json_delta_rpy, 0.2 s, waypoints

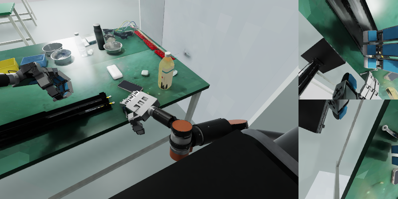R 506 -163 21, -12 -24 -96, -96 26 6, 142, tips -102 -34 149, -173 -212 117, -133 -216 127, -105 -236 123. L 671 120 177, -64 -15 -75, 76 -19 -62, 32, tips -100 66 135, -97 112 133, -69 124 130, -41 137 124. Base. Head -26 47. Camera 123 -27 616, 61 -30 -73, -44 -90 0

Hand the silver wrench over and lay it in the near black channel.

{"right": {"position": {"x": -19.7, "y": -3.0, "z": -0.2}, "thumb": {"thumb_x": 0.1, "thumb_y": -0.1, "thumb_z": 0.0}, "index": {"index_x": 0.1, "index_y": 0.1, "index_z": 0.1}, "middle": {"middle_x": -0.4, "middle_y": -0.5, "middle_z": -0.4}, "ring": {"ring_x": -0.5, "ring_y": -0.7, "ring_z": -0.5}}, "left": {"position": {"x": -0.2, "y": -0.2, "z": -0.2}, "grip": 0.23, "thumb": {"thumb_x": 0.1, "thumb_y": 0.3, "thumb_z": -0.2}, "index": {"index_x": 0.5, "index_y": -0.9, "index_z": -0.5}}, "base": {"forward": -0.1, "left": 0.0, "turn_left": 0.0}}
